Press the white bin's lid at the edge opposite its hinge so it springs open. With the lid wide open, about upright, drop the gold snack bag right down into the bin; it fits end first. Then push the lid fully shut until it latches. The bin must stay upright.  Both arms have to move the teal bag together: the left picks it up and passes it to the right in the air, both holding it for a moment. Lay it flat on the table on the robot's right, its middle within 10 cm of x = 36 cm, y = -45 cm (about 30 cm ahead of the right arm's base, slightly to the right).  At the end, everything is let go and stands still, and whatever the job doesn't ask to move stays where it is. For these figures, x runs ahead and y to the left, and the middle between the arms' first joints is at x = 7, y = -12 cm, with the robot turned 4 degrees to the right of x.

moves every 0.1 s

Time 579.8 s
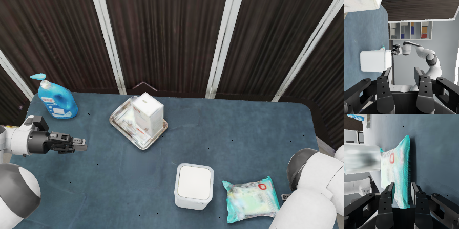C560 R621771311412547499547588501034e601653294 L431705339599513501513401500040e420619268

R507484504499500499510
R504483505
R503483505e500488491
R502483505e500487490
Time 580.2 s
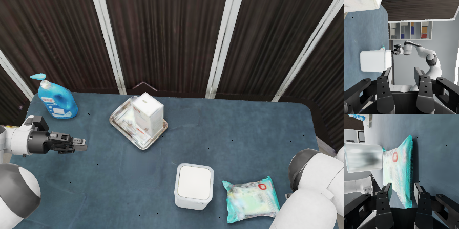C560 R624768311412547498547588500040e602652293 L431705339599513501513401500040e420619268

R501483506
R501483506
R501484506
R500486506
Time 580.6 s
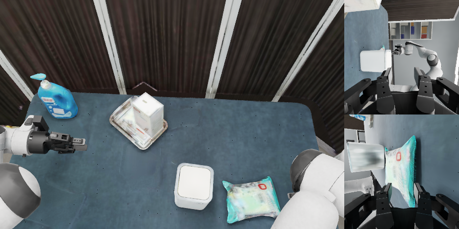C560 R624766311412547498547588500040e602650292 L431705339599513501513401500040e420619268

R499489506
R499491506
R498493505
R498494505
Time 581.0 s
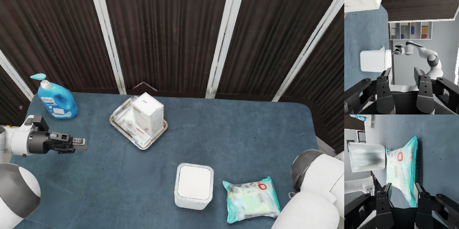C560 R625764311412547498547588500040e602649291 L431705339599513501513401500040e420619268

R498494505
R498494505
R498495505
R498496504
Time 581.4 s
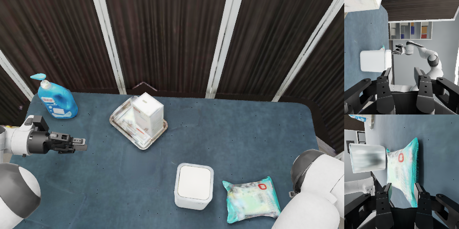C560 R625763311412547498547588500040e601649291 L431705339599513501513401500040e420619268

R497498502
R498500500
R498502499
R499503498
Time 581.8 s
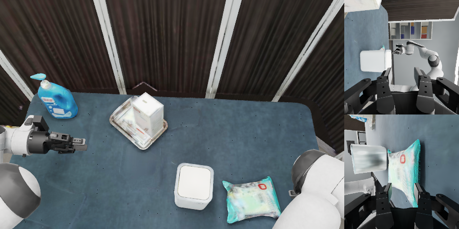C560 R624762312412547499547588500040e601648290 L431705339599513501513401500040e420619268

R499503499
R500502499
hold
R501502501
R501502501
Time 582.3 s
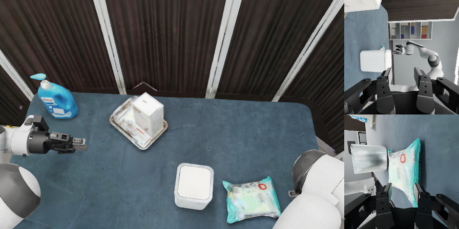C560 R624762312412547499547588499040e601648290 L431705339599513501513401500040e420619268

hold
hold
hold
hold
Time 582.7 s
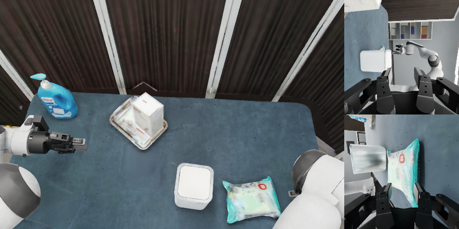C560 R624763312412547499547588500040e601648290 L431705339599513501513401500040e420619268

hold
hold
hold
hold
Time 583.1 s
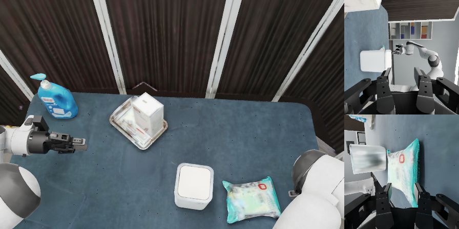C560 R624763312412547499547588500040e601648290 L431705339599513501513401500040e420619268

hold
hold
hold
hold
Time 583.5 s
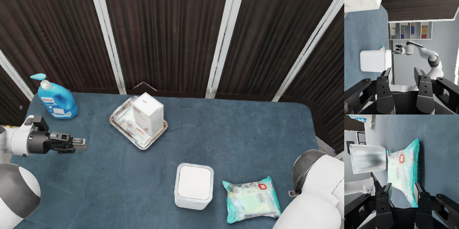C560 R624763312412547499547588500040e601648290 L431705339599513501513401500040e420619268

hold
hold
hold
hold
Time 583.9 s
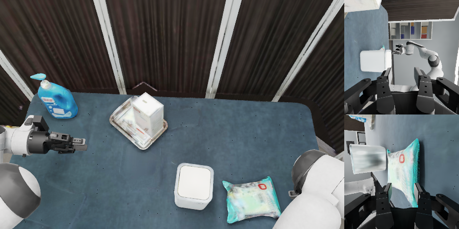C560 R624763312412547499547588500040e601648290 L431705339599513501513401500040e420619268

done
